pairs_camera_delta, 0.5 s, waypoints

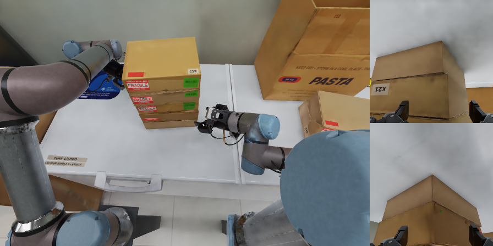R 73 -30 742, -62 -14 77, -62 69 -37, 87. L -236 -203 851, 85 50 16, 39 -81 44, 87. Camera 769, -2 -49 -87

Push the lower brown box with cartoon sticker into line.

R: position x=+35 y=-23 z=-93 rotation rx=-0.3 ry=+0.1 rz=+0.2 grip=+1 | L: position x=-68 y=-32 z=-85 rotation rx=-0.2 ry=-4.1 rz=-7.0 grip=+1
